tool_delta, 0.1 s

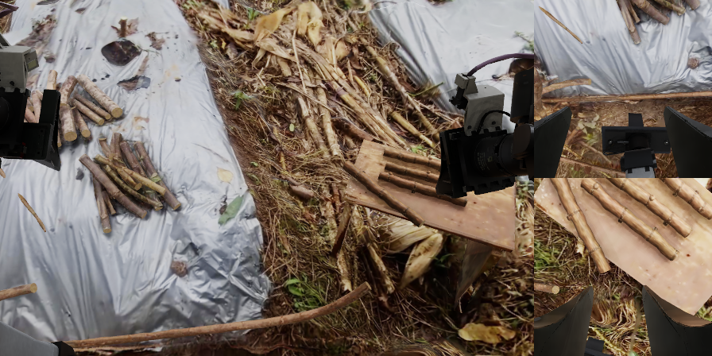R 306 554 427, -19 79 58, 96 4 26, 47. L -360 482 417, 1 88 47, 100 2 -5, 87. Camera 787, 0 78 62, 100 0 0

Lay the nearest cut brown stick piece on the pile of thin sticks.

R498466541524514471499
